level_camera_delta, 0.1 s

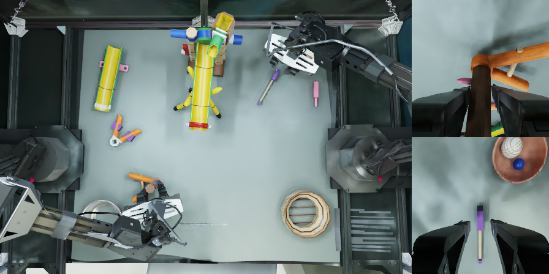R 227 800 266, 0 100 0, 87 0 -50, 25. L -145 793 -78, -14 86 50, -97 -2 -24, 22. Camera 854, 0 100 7, 100 0 0

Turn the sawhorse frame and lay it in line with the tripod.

R500500500500500500501 L518482493499517497478
